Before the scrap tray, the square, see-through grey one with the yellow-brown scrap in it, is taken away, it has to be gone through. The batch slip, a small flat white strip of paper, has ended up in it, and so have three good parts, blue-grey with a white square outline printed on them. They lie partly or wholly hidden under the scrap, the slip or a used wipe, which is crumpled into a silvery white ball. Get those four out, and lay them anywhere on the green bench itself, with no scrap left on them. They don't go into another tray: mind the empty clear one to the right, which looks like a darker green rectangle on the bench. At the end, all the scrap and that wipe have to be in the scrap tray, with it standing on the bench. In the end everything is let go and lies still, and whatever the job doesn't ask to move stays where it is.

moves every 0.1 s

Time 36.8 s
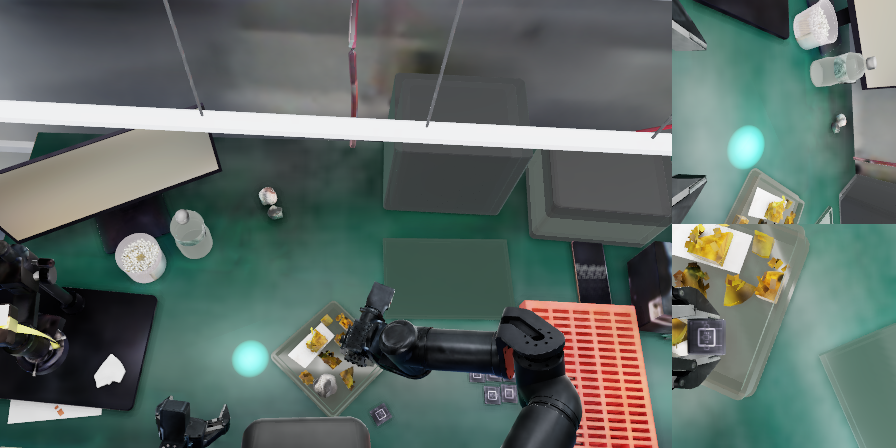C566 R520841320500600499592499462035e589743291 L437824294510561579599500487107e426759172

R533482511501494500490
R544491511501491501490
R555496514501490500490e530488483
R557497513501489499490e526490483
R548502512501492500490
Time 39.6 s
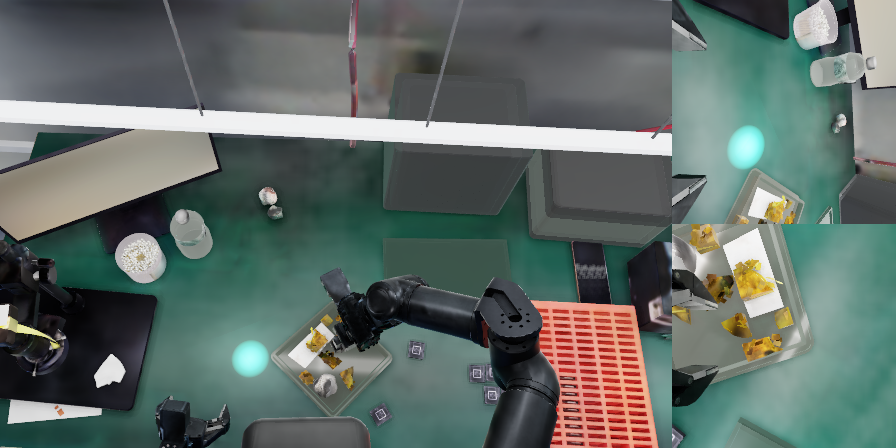C566 R513837328496600504586501552057e576737300 L437824294510561579599500487107e426759172

R443499503502477500500
R451500503502484500500
R470506502502491500500e468509500
R481510500501496500500e479512496
R492509497
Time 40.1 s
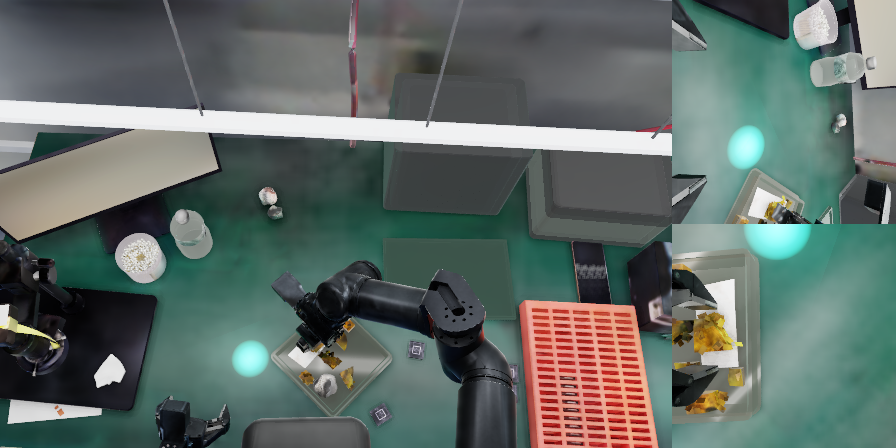C566 R496839330495600506573500568057e557738303 L437824294510561579599500487107e426759172

R496504497
hold
hold
hold
R502505498
R504511497
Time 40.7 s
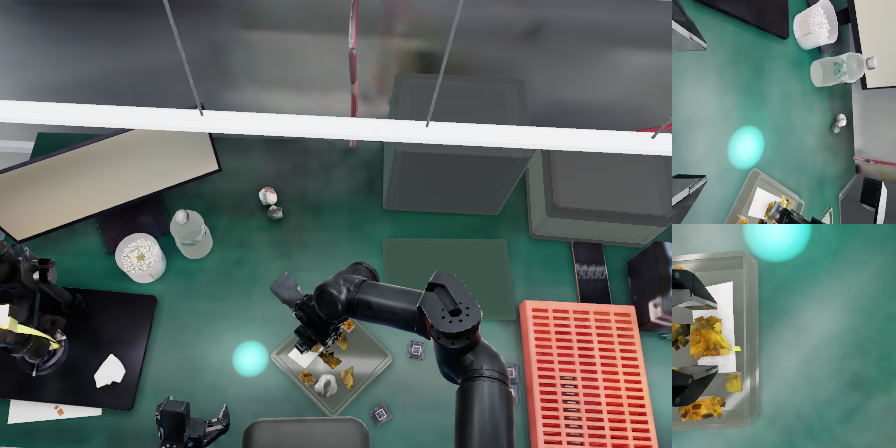C566 R495840330495600506573500569057e556739302 L437824294510561579599500487107e426759172

R504512498
R503510499
R501505500
R500502499
hold
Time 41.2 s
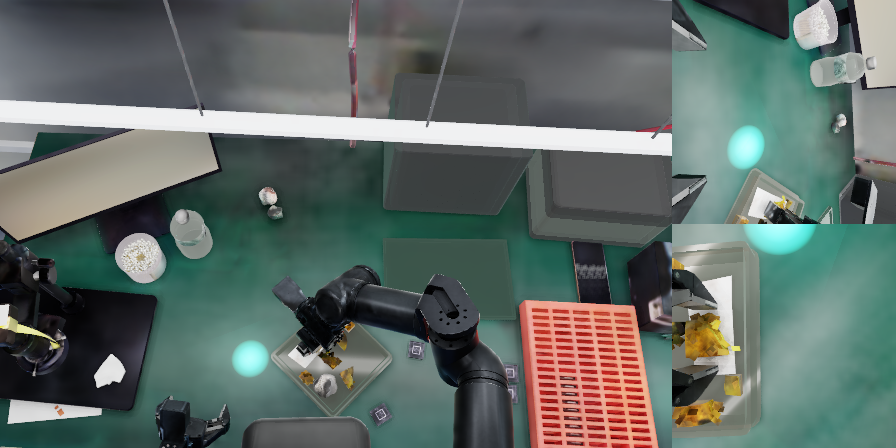C566 R496843329495600505573500568057e556741302 L437824294510561579599500487107e426759172

hold
R500500500500500500460
R500500500500500500460
R500500500500500500460
R500500500500500500470
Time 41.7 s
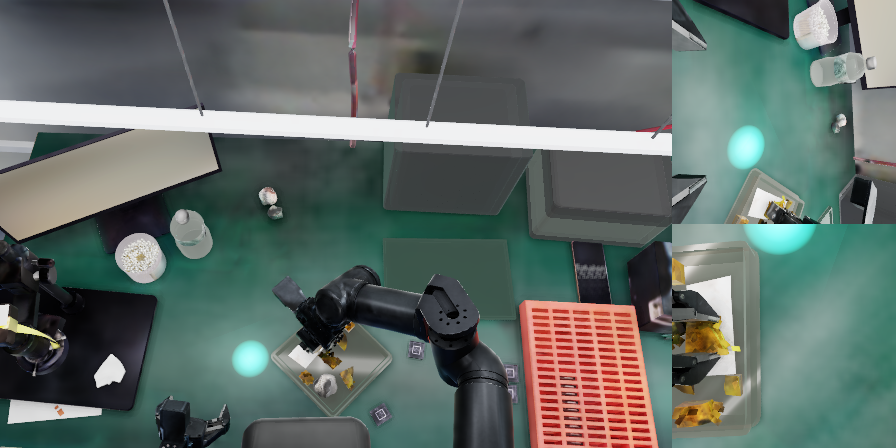C566 R496843329495600505573500568030e556741302 L437824294510561579599500487107e426759172

R500500500500500500470
R500500500500500500470
R502490499
R504480499
R512477500500505500490
R519479499500509500490
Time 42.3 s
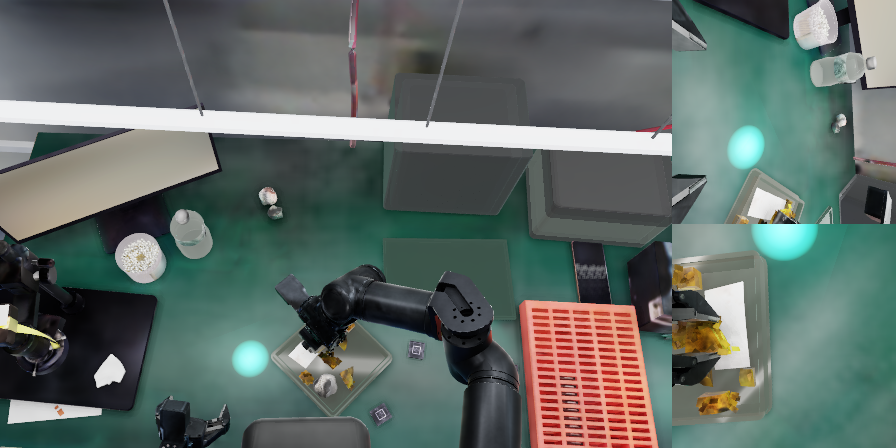C566 R499837328496600505576500565030e562739302 L437824294510561579599500487107e426759172

R532488495500517500490
R540494492501523500490e556513482
R542503489499522500490e552516478
R535508487498519502490
R524516491499513501490
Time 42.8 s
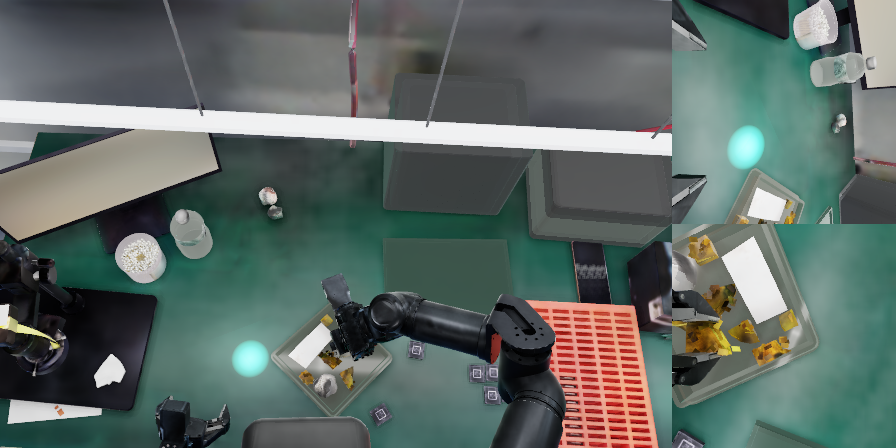C566 R515835325497600507593500538030e582743295 L437824294510561579599500487107e426759172

R517522493499507500490
R508521496
R505518498
R501509499
R500503499
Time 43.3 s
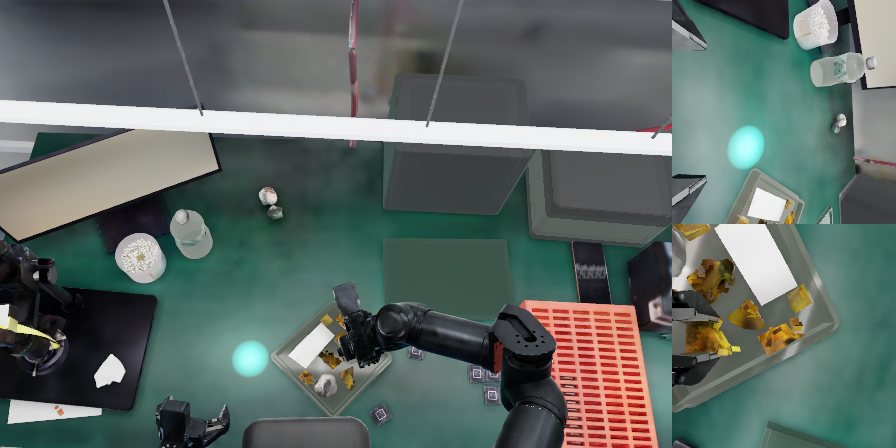C566 R519844323498600506595500532030e584747292 L437824294510561579599500487107e426759172

hold
hold
R500498500500500500514
R500496500500500500514
R498488501500500500512
R496481502
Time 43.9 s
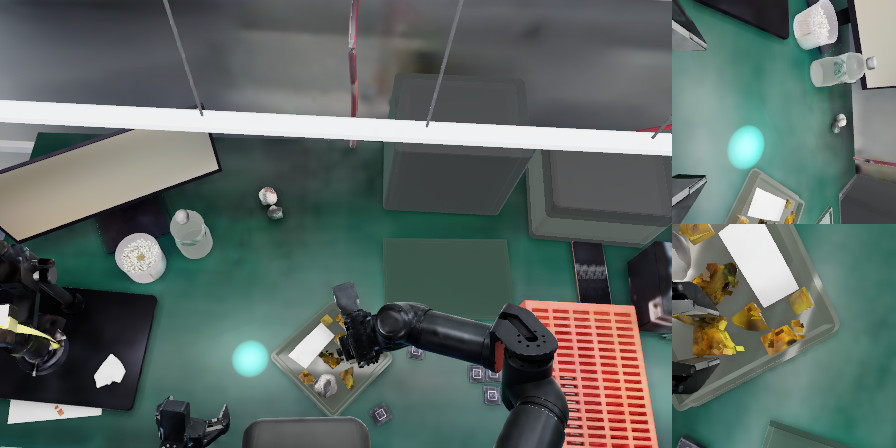C566 R519841322498600506595500532042e584747292 L437824294510561579599500487107e426759172

R486479505500511500500
R478481506499521501500
R469490505498530502500
R466497504497536501500
R464501501497538501500
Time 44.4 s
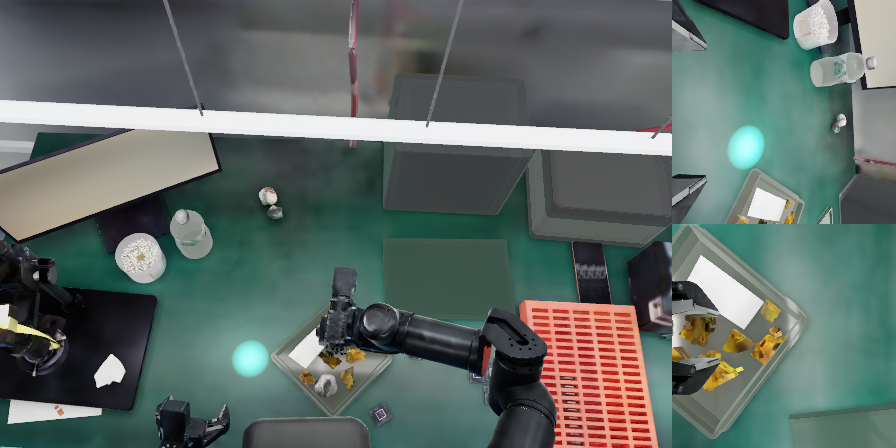C566 R507835327501600505598500482043e579751291 L437824294510561579599500487107e426759172

R464502501497539502500e471529489
R463502500496535502500
R463503500496532502500
R472506500498520501500
R482509499499509501500
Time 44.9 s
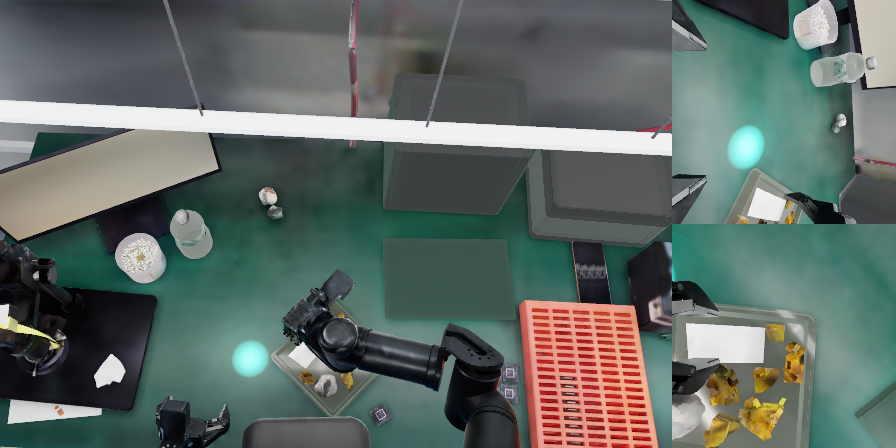C566 R491837329500600500576500435043e564761288 L437824294510561579599500487107e426759172

R493506500499504500500e491496504
R497501500e497494506
R500498503
R500499502
hold
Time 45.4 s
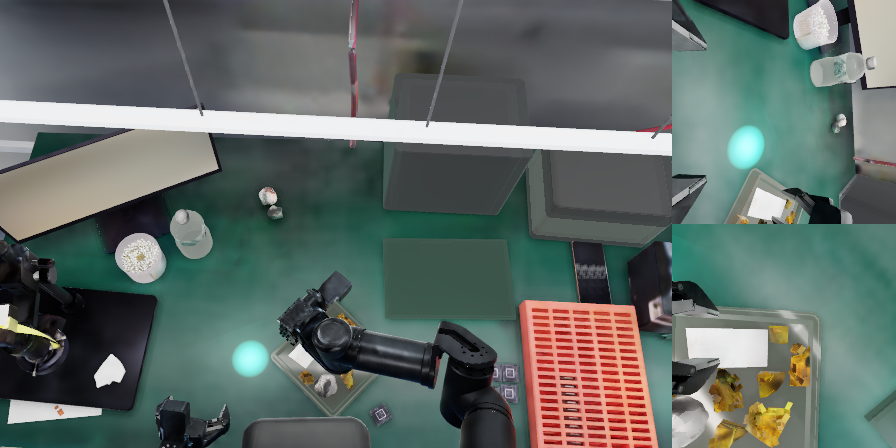C566 R490838329500600500575499434043e562761289 L437824294510561579599500487107e426759172

hold
hold
R501501503500500500478
R501503504500501500478
R501503504500501500485
R500503503e499493506
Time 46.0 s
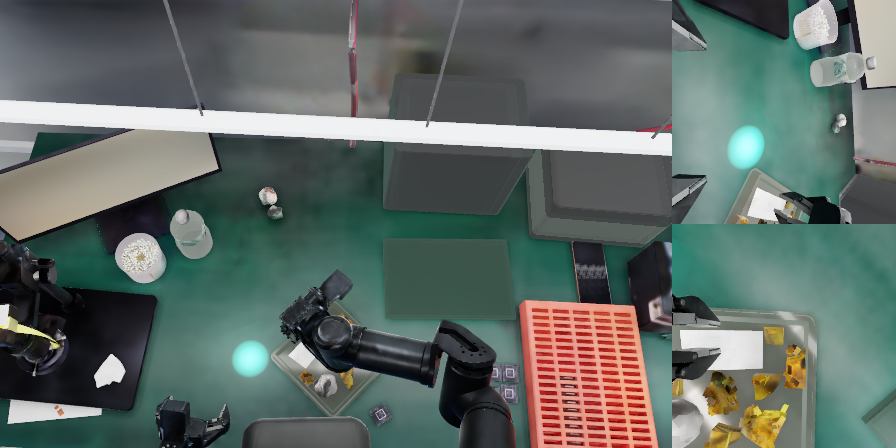C566 R490839330500600499574500433022e562760289 L437824294510561579599500487107e426759172

R500504504e499491507
R502502506
R501503503
R500505501
R500505500
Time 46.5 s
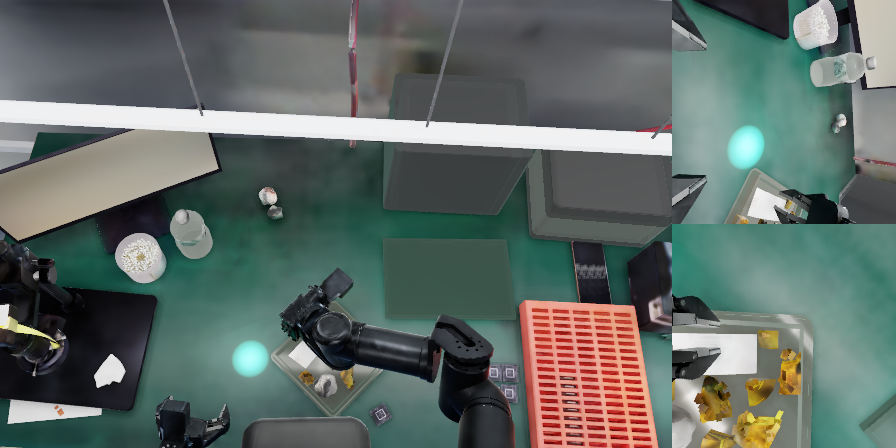C566 R491841332500600500574500433022e561758291 L437824294510561579599500487107e426759172

R500506499
R500507498e498495504
R500506498e499494505
R501503502
R500505501
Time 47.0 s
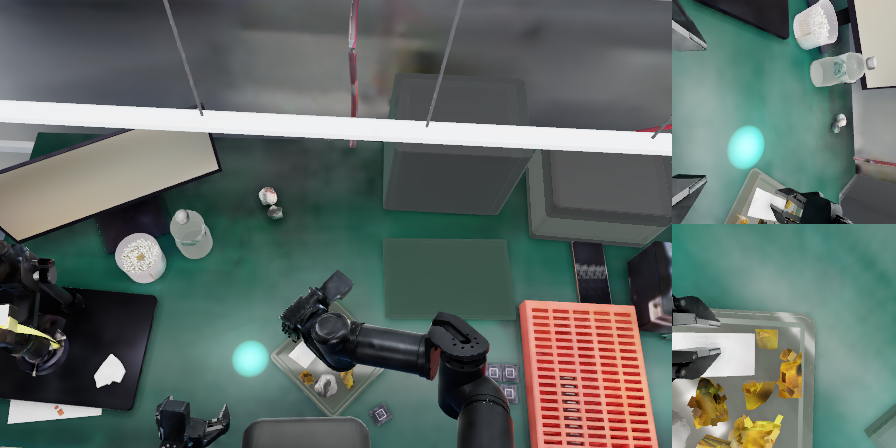C566 R491844332500600500574500433022e560757292 L437824294510561579599500487107e426759172

R500505499
R500503498
hold
hold
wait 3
R500500500500501500478
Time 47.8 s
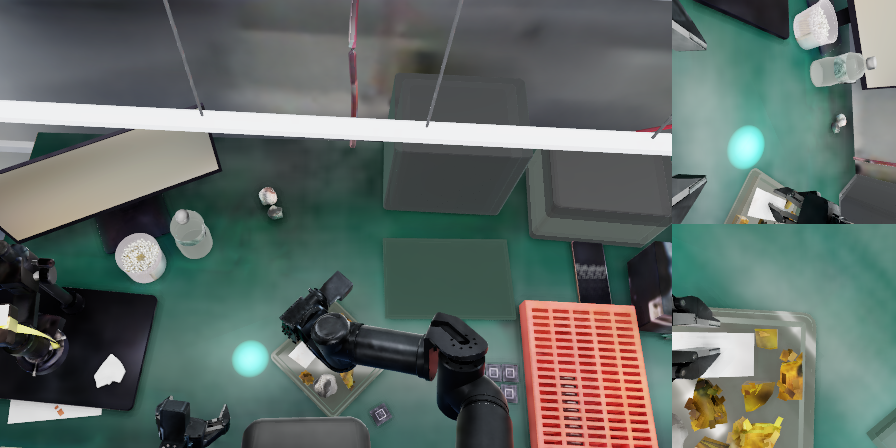C566 R491845331500600500574500433016e560758292 L437824294510561579599500487107e426759172

R500500500500501500478
R500500500500500500489
R500500500500500500492
R500499501500500500492
R500499501500500500492
R500486501
R500473500
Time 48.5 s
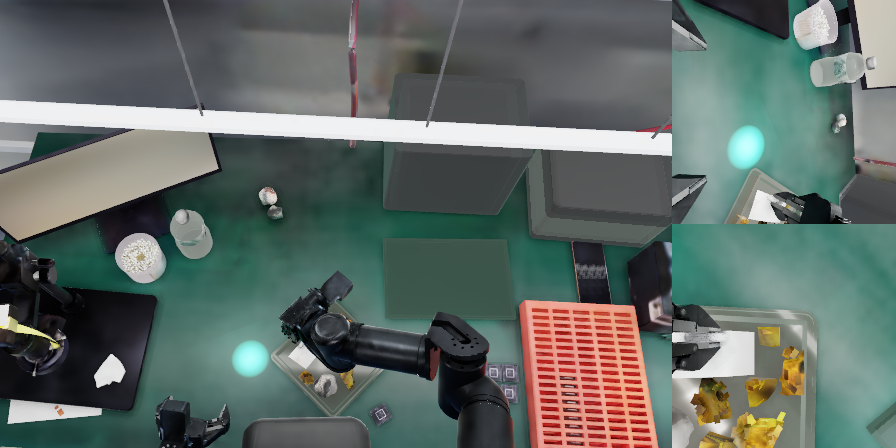C566 R490841331501600499574499433009e561757292 L437824294510561579599500487107e426759172

R500456503
R501446503
R508451501
R515462497
R534479489e539480502
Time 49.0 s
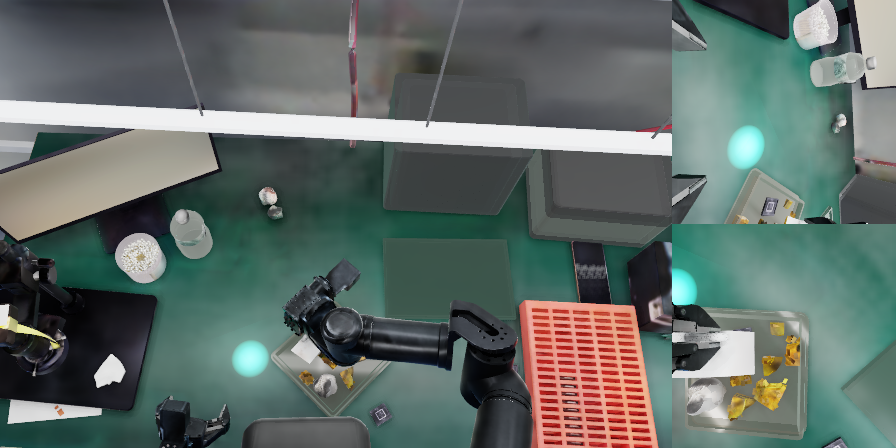C566 R493822330500600499574499433009e569750295 L437824294510561579599500487107e426759172

R547490484501499500492e550479496
R562497481
R564499478500498500492
R566500475
R567501474500499499492
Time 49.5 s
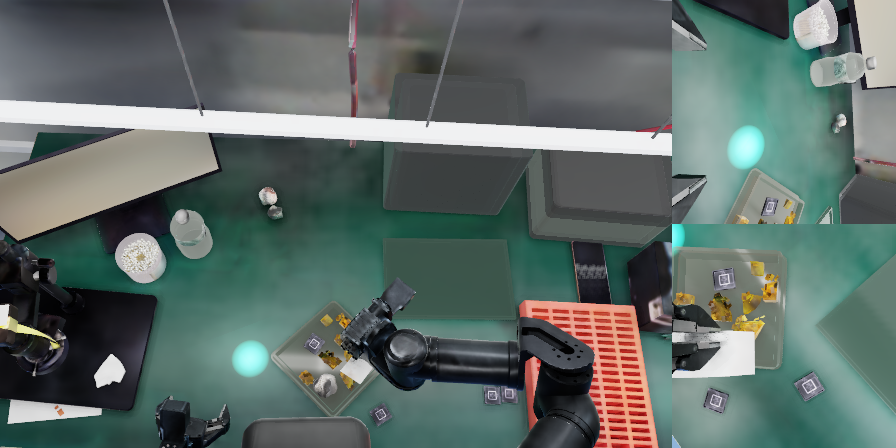C566 R523819317499600500576501435009e599741284 L437824294510561579599500487107e426759172

R566501473500499499492
R566501473500499499492
R562501476
R557501478499500499492
R544510483
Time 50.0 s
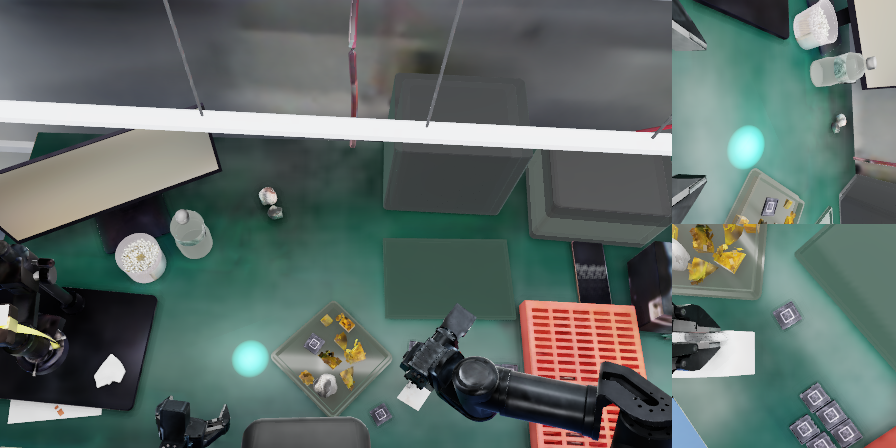C566 R552820305499600500578500437009e619732265 L437824294510561579599500487107e426759172

R534518488500500499492
R518534494
R507546499
R498547500
R497543500
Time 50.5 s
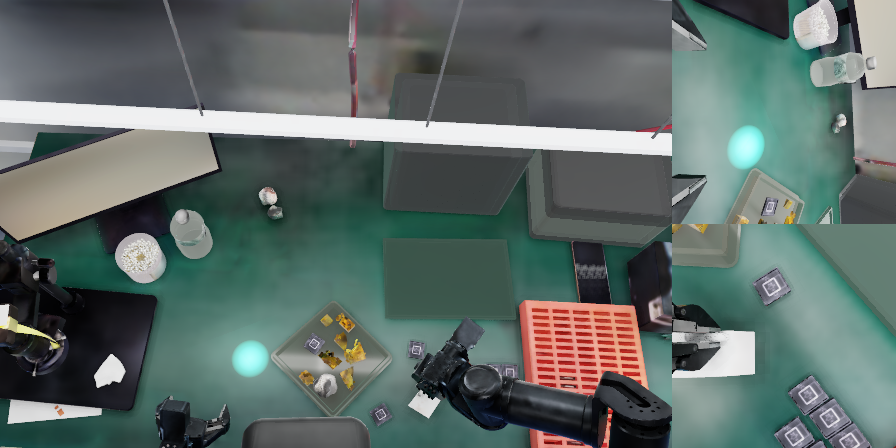C566 R557838304500600501578500437009e618735264 L437824294510561579599500487107e426759172

R497532501
R498523499
R499511500
R500504499
Re501503496
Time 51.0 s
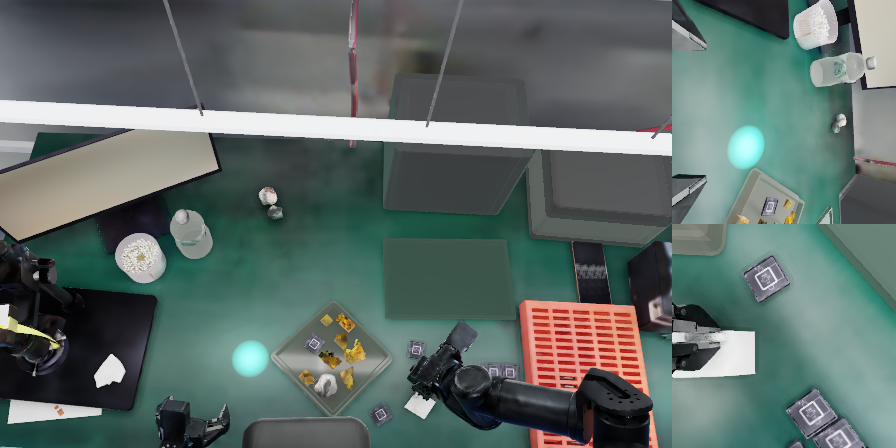C566 R557845305500600500578500437009e615739266 L437824294510561579599500487107e426759172

hold
hold
R502501499
hold
hold
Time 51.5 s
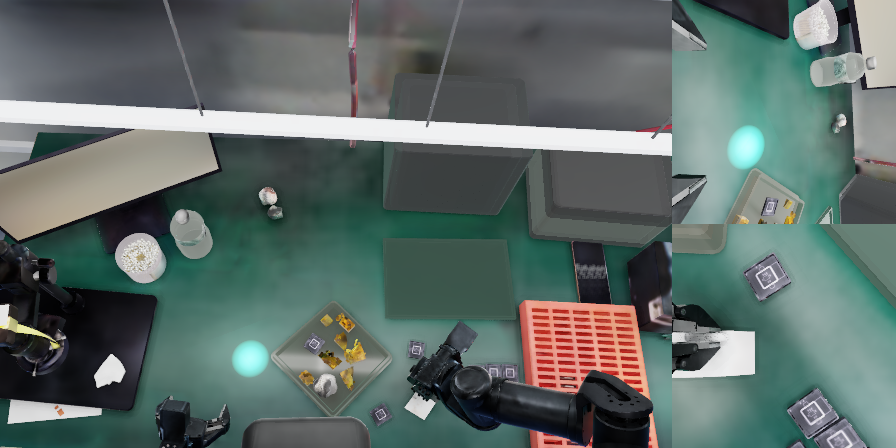C566 R557845304500600500578500437009e615740266 L437824294510561579599500487107e426759172

hold
hold
hold
R500500500500499500540
R500499500500499500540
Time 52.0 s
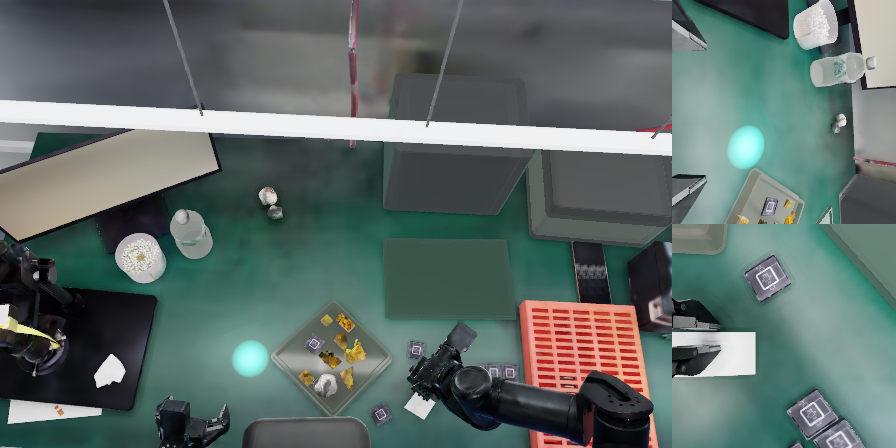C566 R557845304500600500578500438026e615740266 L437824294510561579599500487107e426759172

R499488501500500500534
R496477502500500500515
R485475507501494501500
R476478510501488501500
R461487516502476501500
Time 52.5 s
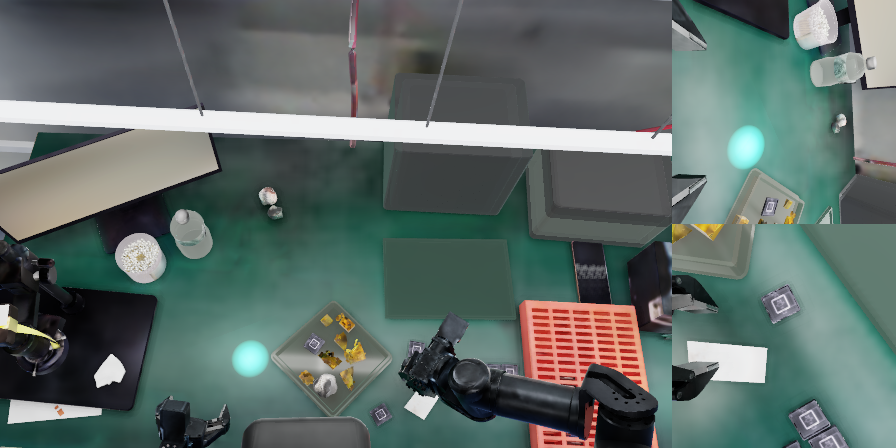C566 R553837305501600499583499444050e615738267 L437824294510561579599500487107e426759172

R450494521503466501500
R448497521502462501500
R450498521502460501500e460510536
R452498522503460501500e457508534
R452498519503461501500
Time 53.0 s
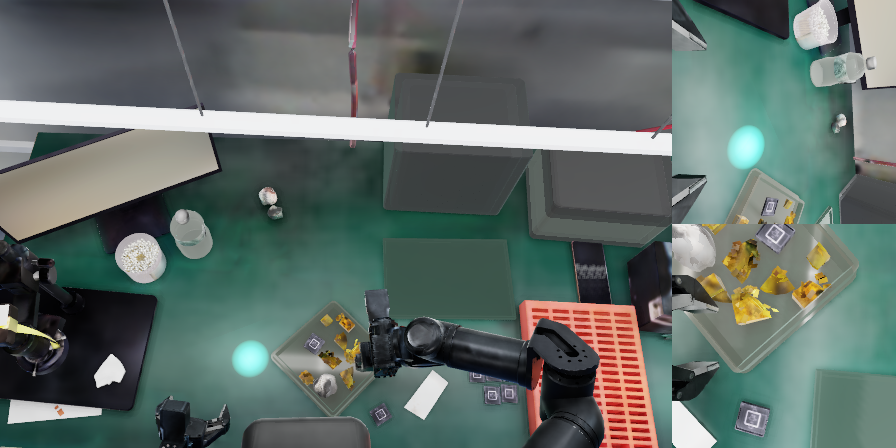C566 R527836315498600502599502516050e595742287 L437824294510561579599500487107e426759172

R452498519503460501500
R452497520503460500500
R451497521503462500500
R449497521502464500500
R456498517502473499500e442495513
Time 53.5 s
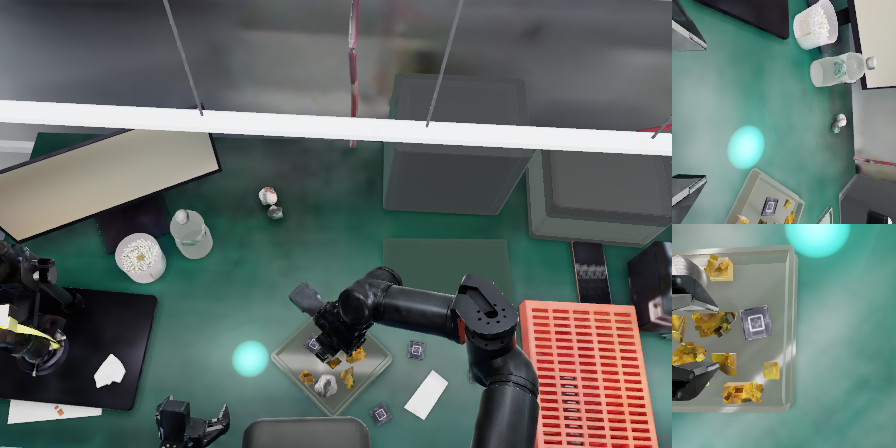C566 R504837325495600504567501574050e568738301 L437824294510561579599500487107e426759172

R462499514502480499500e452499506
R473505507500490500500
R483509503500496500500
R494507502
R499503498
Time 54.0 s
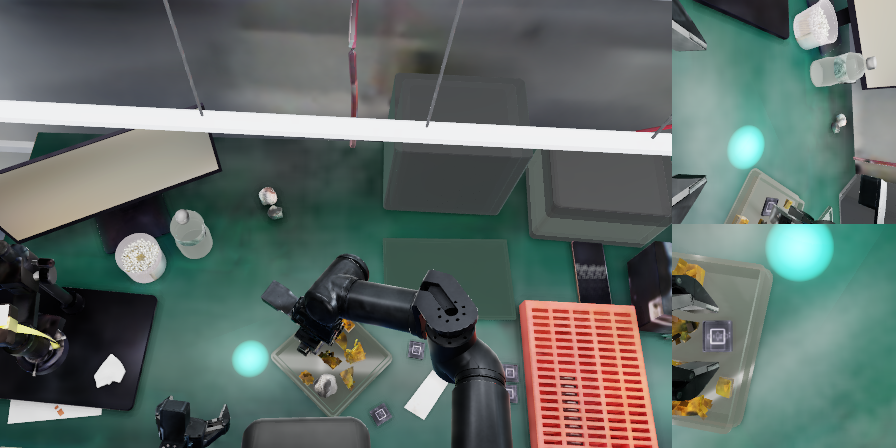C566 R495839329494600504556500583050e554739303 L437824294510561579599500487107e426759172

hold
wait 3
R499508499
R499515498
R499517497
R500516498
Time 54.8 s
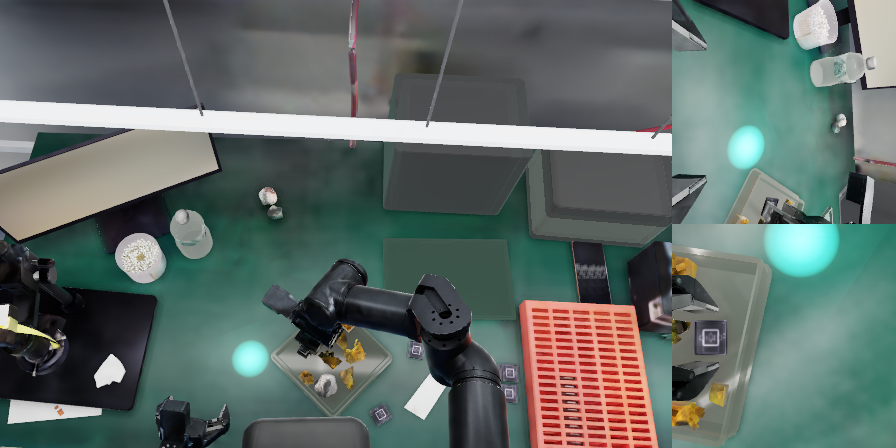C566 R494844329494600504556500583050e552741302 L437824294510561579599500487107e426759172

R500512499
R500509499
R499504499e500507497
Re501506497
R498500498
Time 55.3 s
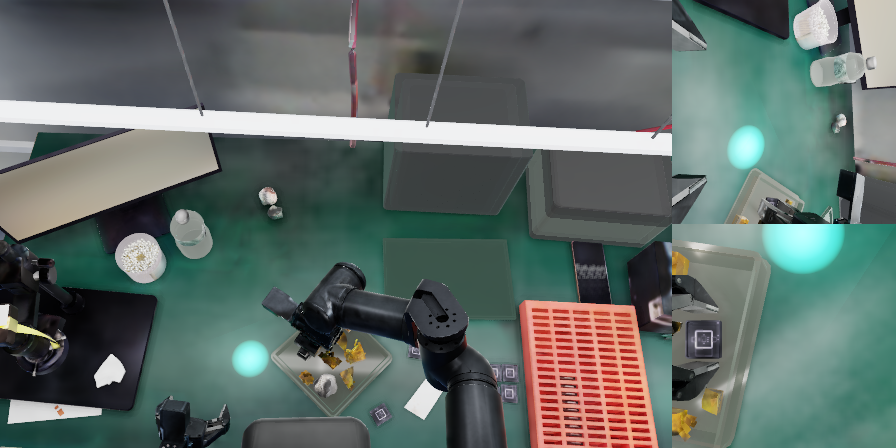C566 R494847328495600504555500583050e551744301 L437824294510561579599500487107e426759172

hold
hold
hold
R501500501500500500460
R500500501500500500460
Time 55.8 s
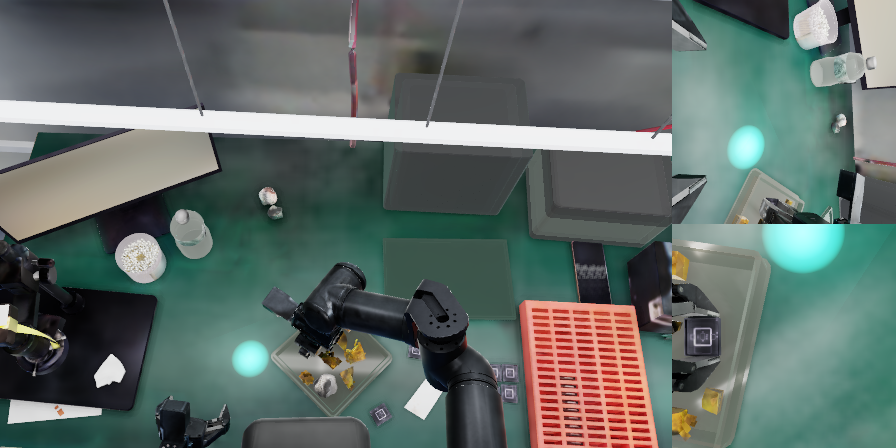C566 R494847329495600504556500583038e551744301 L437824294510561579599500487107e426759172

R500500500500500500461
R500500499500499500463
R499500499500499500463
R500500500500500500463
R500486500
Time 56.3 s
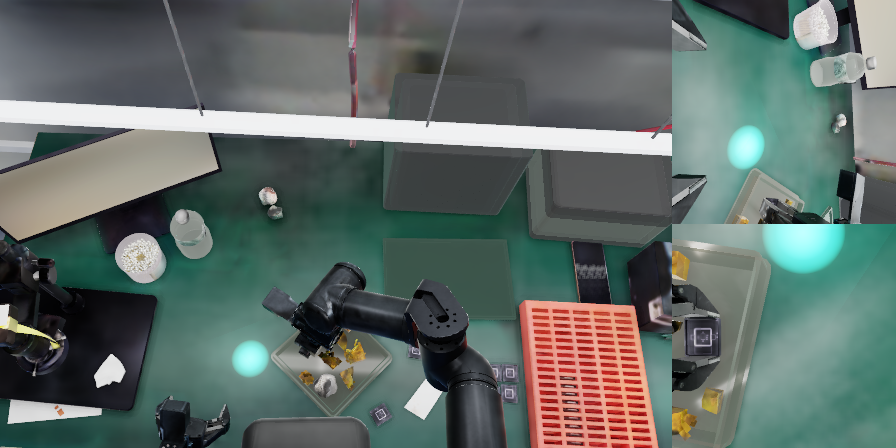C566 R495846328495600504555500583038e552743301 L437824294510561579599500487107e426759172

R500471500
R500460500
R503457497
R510468483
R517481472e537508494
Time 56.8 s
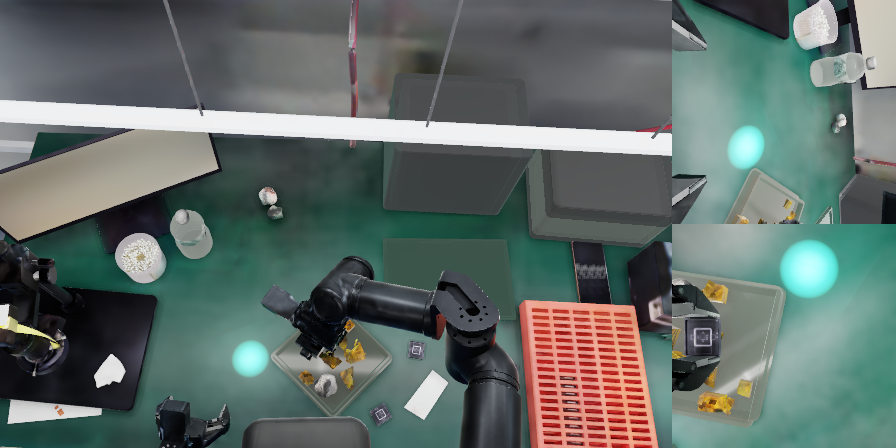C566 R497829323495600505555499583038e563739302 L437824294510561579599500487107e426759172

R526493453e546518485
R530499440
R533502435
R533502436
R530503441
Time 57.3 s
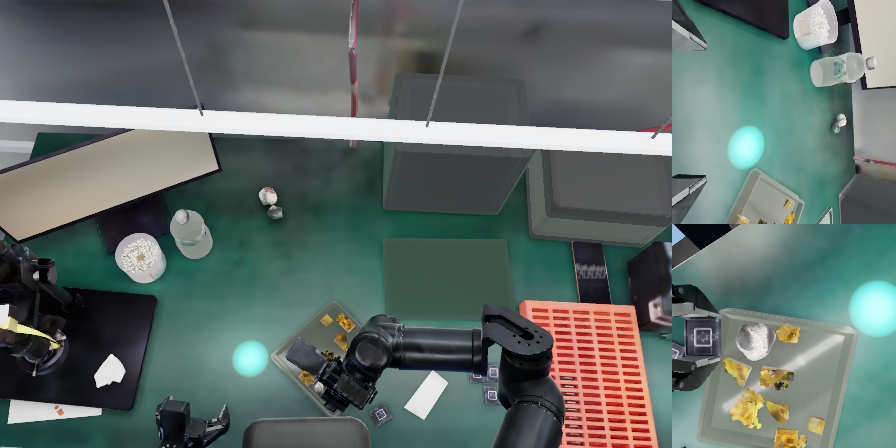C566 R511828294495600505555499583038e584747292 L437824294510561579599500487107e426759172

R528503446e535515471
R521513459e525517473
R514523468
R507533482
R504539490
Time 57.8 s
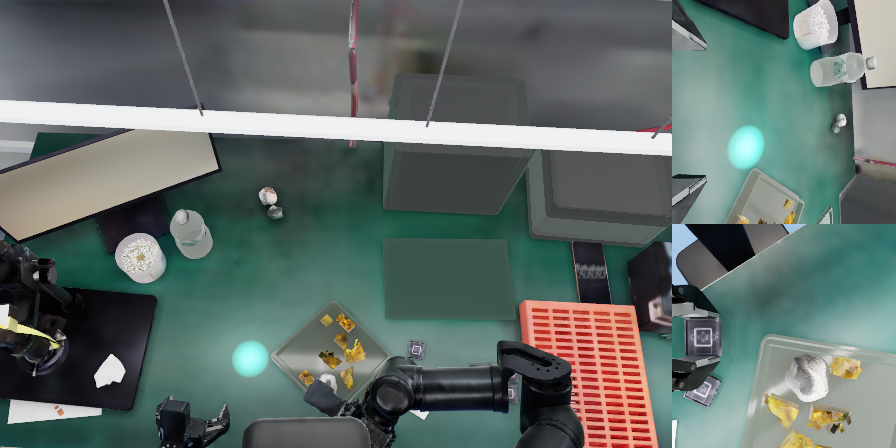C566 R519839279494600505555499583038e593754281 L437824294510561579599500487107e426759172

R502532496
R500523496
R499511499
R500503499
hold
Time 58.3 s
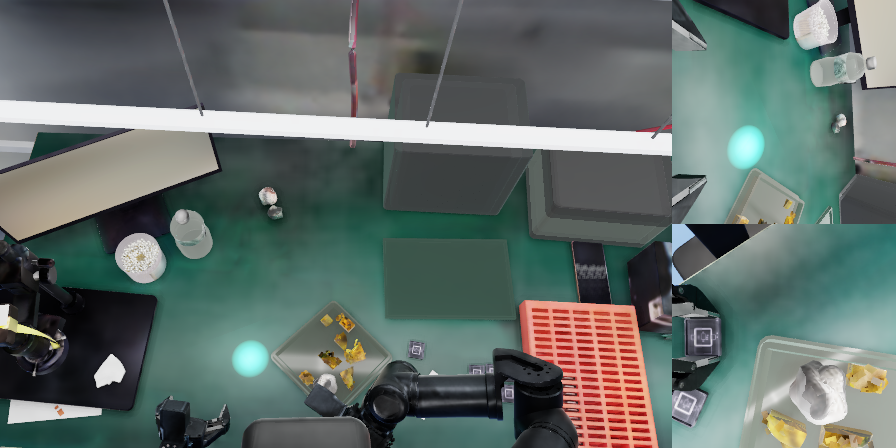C566 R519847278495600504555500583038e591757280 L437824294510561579599500487107e426759172

hold
R499500500500500500514
R499500500500500500514
R499488500500500500512
R500476500
R503463502
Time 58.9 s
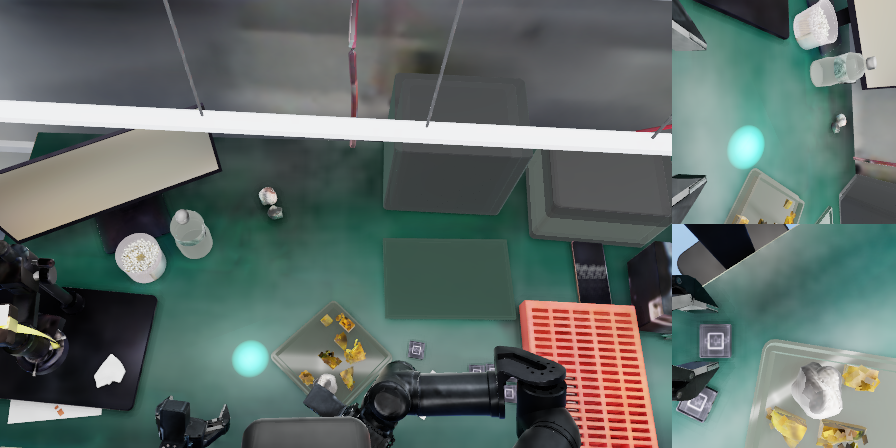C566 R519842277495600503555500583050e592756280 L437824294510561579599500487107e426759172

R507456502
R512461500
R516469498
R516479496
R513485497
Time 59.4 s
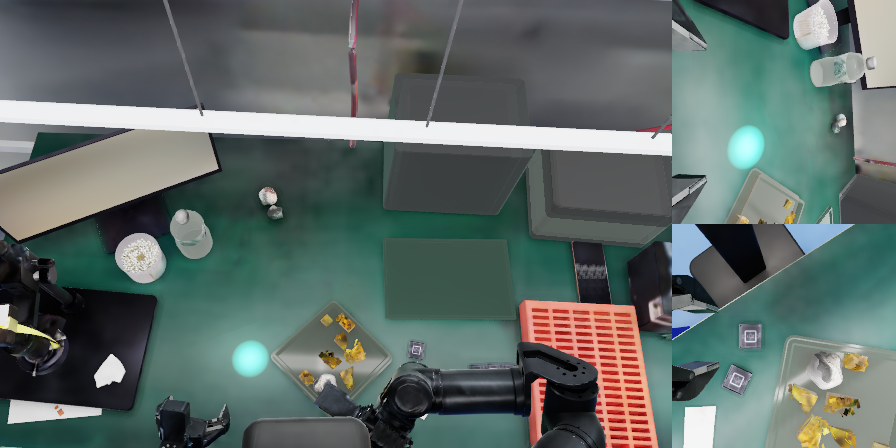C566 R524825275495600503555500583050e600748279 L437824294510561579599500487107e426759172

R507493499
R503497501
R500499502
R500499502
hold
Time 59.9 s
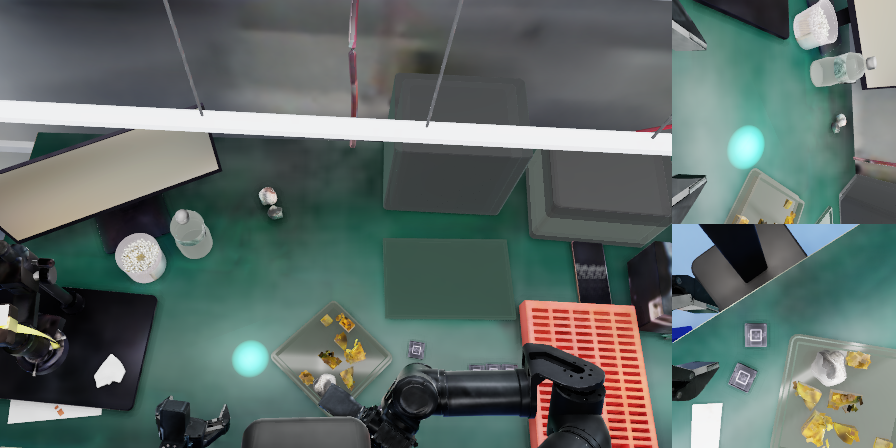C566 R526824274495600503555500583050e602747278 L437824294510561579599500487107e426759172

hold
hold
hold
hold
hold
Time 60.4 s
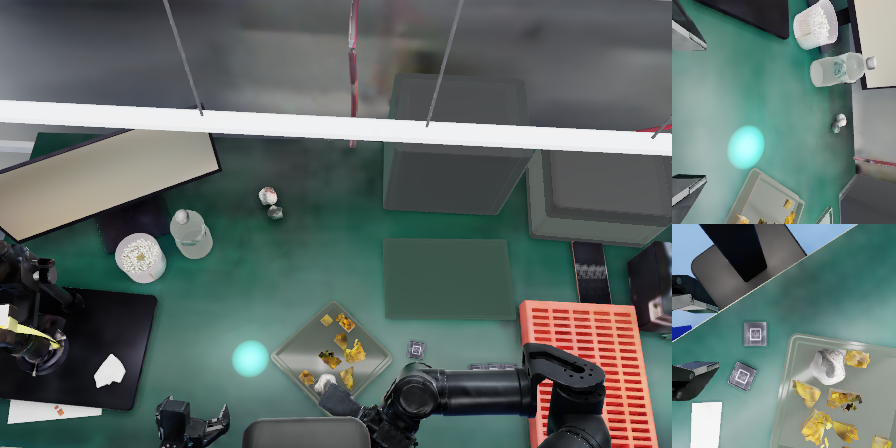C566 R526824275495600504555500583050e602746279 L437824294510561579599500487107e426759172

hold
hold
hold
hold
hold
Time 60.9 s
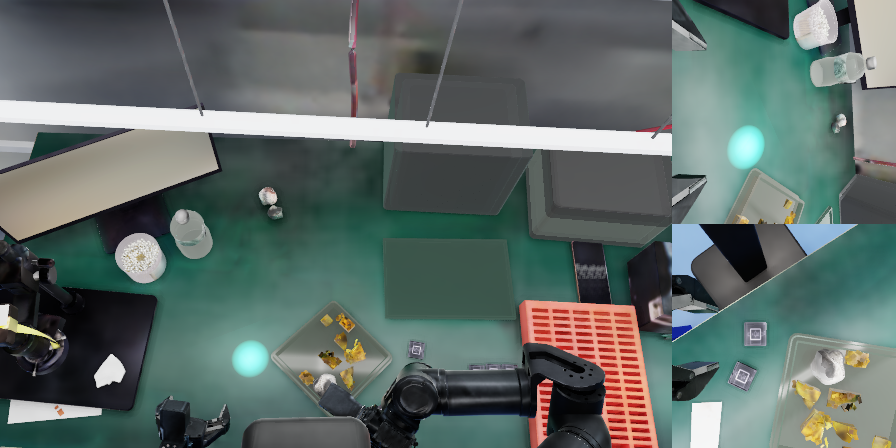C566 R526824275495600504555500583050e602746279 L437824294510561579599500487107e426759172

done
